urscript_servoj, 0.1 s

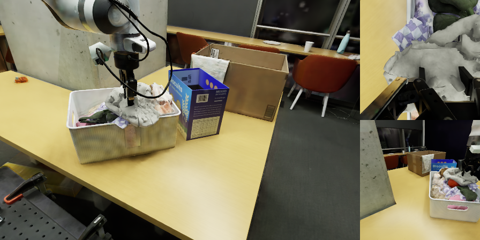R joints 3 24 1 -104 -1 128 39, 645 46 217, 1 1 -100, 56 83 1, 49. Camera 174 -438 542, 74 43 -51, 54 -84 7
servoj([0.0508, 0.4136, 0.0205, -1.8180, -0.0134, 2.2409, 0.6720])
rq_move(113)

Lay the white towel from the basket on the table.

servoj([0.0535, 0.3400, 0.0178, -1.7634, -0.0211, 2.1049, 0.6749])
rq_move(227)
